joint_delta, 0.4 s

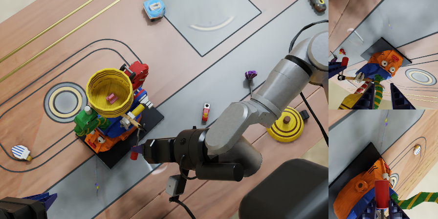R joints -97 -52 81 -130 -41 63 -124, 405 55 127, 53 48 -70, 24 71 66, 17. L joints -66 82 -43 -69 130 89 -57, 427 278 185, 4 -62 -78, 68 59 -44, 22. Camera 142 183 1201, 26 -21 -94, -63 -78 0

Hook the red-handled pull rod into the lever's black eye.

R476511526497497520444483 L500500500500500500500499
